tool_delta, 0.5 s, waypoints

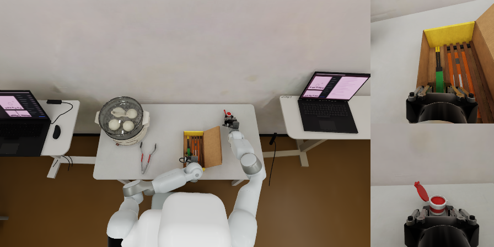R 341 1400 739, 0 53 84, 100 1 -1, 38. L 26 1396 432, -12 75 65, 99 17 -2, 26. Camera 1413, 0 90 43, 100 0 0

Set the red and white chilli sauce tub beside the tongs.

R500500500500500500491 L501500500500500500501
